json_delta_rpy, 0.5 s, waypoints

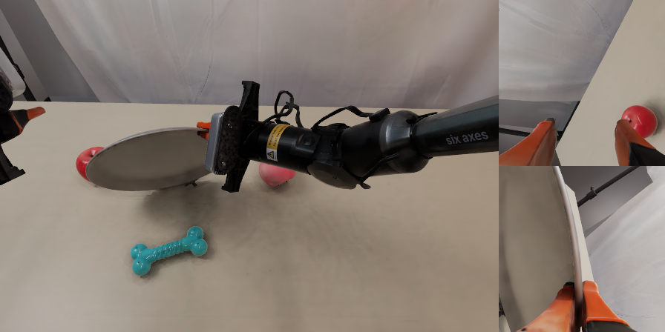R 352 56 205, 54 79 -27, 62 -17 76, 5. L 267 249 322, 90 -4 -43, -41 -41 -81, 40. Camera -16 -11 499, 70 -1 -71, 1 -100 2

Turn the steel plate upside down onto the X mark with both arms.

{"right": {"position": {"x": 31.0, "y": 34.0, "z": -27.6}, "rotation": {"roll": -23.6, "pitch": -25.5, "yaw": 3.0}, "grip": 0.00}, "left": {"position": {"x": -8.4, "y": 64.3, "z": -68.7}, "rotation": {"roll": -17.0, "pitch": 23.0, "yaw": 20.1}, "grip": 0.44}}
